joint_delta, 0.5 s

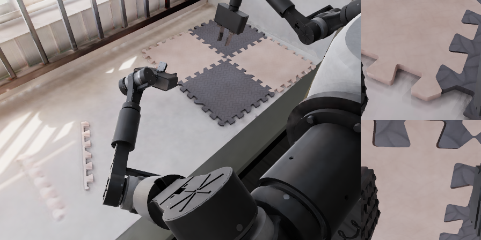R joints -47 77 94 -62 22 108 88, 651 -373 82, 0 25 -97, -100 5 1, 39. L joints -122 -93 139 -70 -55 41 37, 646 -41 86, 27 -83 -49, -94 -33 3, 46. Camera -9 509 832, 47 -44 -77, -68 -73 0

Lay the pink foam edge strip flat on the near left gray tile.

R493500502494500496506500 L703536242260660564444501
